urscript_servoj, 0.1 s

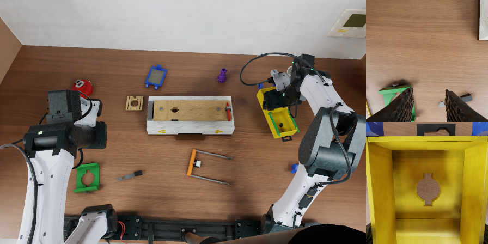R joints -11 118 91 -49 -6 -24, 442 -313 82, 26 6 -96, 24 -97 0, 73. L joints 9 61 60 -65 3 8, 237 277 204, 43 1 -90, 2 -100 0, 27. Camera -32 33 836, 45 0 -89, 3 -100 2
servoj([-0.1860, 2.0529, 1.5803, -0.8543, -0.1118, -0.4158]) # right
rq_move(48) # right
servoj([0.1531, 1.0591, 1.0496, -1.1292, 0.0548, 0.1319]) # left
rq_move(177) # left

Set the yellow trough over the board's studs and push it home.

servoj([-0.1824, 2.0538, 1.5809, -0.8592, -0.1140, -0.4203]) # right
rq_move(164) # right
servoj([0.1449, 1.0676, 1.0517, -1.1223, 0.0536, 0.1266]) # left
